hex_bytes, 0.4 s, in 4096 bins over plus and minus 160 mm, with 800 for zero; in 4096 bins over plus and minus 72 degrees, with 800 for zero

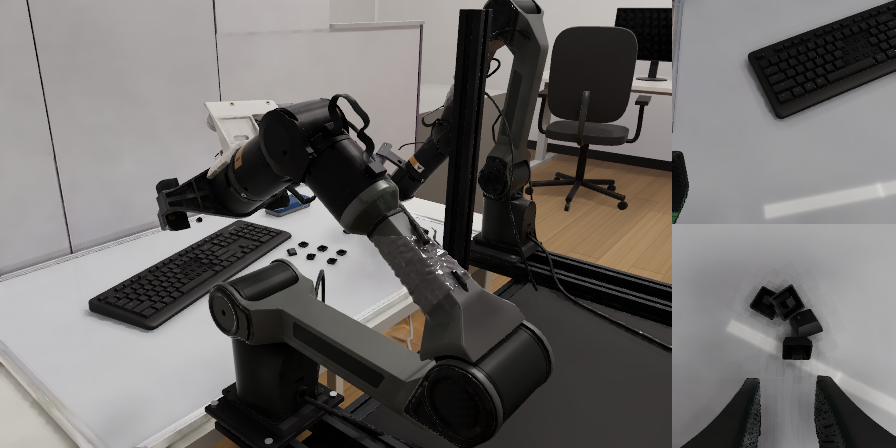R 91 420 1147, -60 78 17, 25 -2 97, 24. L -153 227 631, -56 55 62, 76 5 64, 100. Camera 480, 0 36 93, 100 0 0

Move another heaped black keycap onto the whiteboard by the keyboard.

7E583A8237FF80B81EC34800800800800800800000
